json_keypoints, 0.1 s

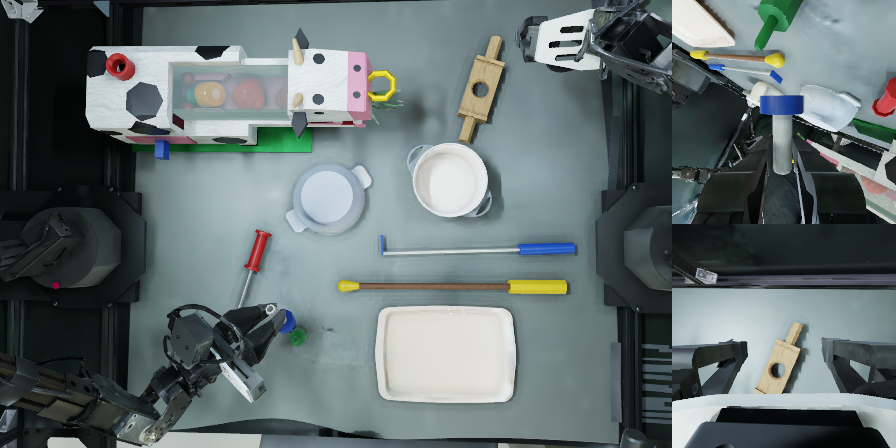R 286 -238 176, 50 26 -82, 11 -97 -23, 62. L -94 132 114, 58 -69 -42, 54 72 -44, 13. Camera 9 3 859, 3 5 -100, 0 -100 -5
{"right": {"points": [225.8, -268.7, 274.5, 281.6, -198.3, 185.1, 290.8, -277.3, 166.0]}, "left": {"points": [-164.0, 215.3, 165.1, -85.1, 144.0, 107.0, -103.2, 120.0, 121.5]}}

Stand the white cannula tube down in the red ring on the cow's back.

{"left": {"points": [-176.9, 210.3, 178.1, -104.5, 138.3, 114.4, -112.2, 123.5, 125.4]}}
